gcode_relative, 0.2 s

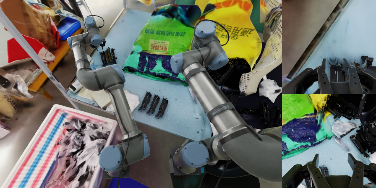R 478 -279 311, 21 -15 -97, -66 -75 -3, 71. L 930 387 63, 20 4 -98, 25 -97 1, 43. Camera -120 48 1013, 51 -1 -86, -4 -100 -2

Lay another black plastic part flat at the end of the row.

T1 G91 G1 X0.0 Y0.0 Z0.0 A0.0 B0.0 C0.0 S70.4
T2 G91 G1 X0.3 Y0.1 Z-6.0 A0.3 B0.0 C-0.2 S43.1
